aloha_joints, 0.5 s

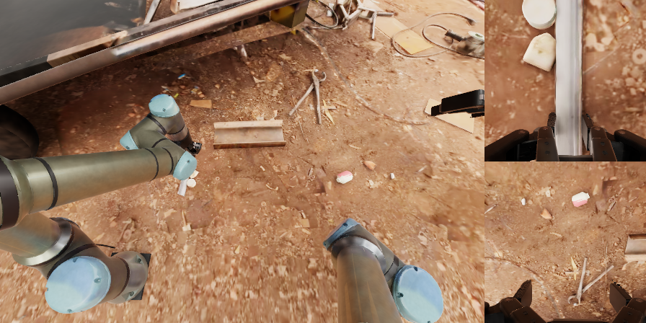R joints 45 -127 111 -94 -71 -41, 371 -458 417, 46 1 -89, -1 100 1, 88. L joints 56 -75 124 -141 -90 -29, 461 246 18, 1 0 -100, 8 100 0, 31. Camera 70 4 759, 44 1 -90, 2 -100 0
[0.973, -1.309, 2.171, -2.456, -1.574, -0.508, 0.35, 0.780, -2.214, 1.933, -1.646, -1.234, -0.720, 1.00]

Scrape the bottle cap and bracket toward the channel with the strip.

[0.843, -1.280, 2.132, -2.450, -1.563, -0.848, 0.00, 0.780, -2.214, 1.933, -1.646, -1.234, -0.720, 1.00]
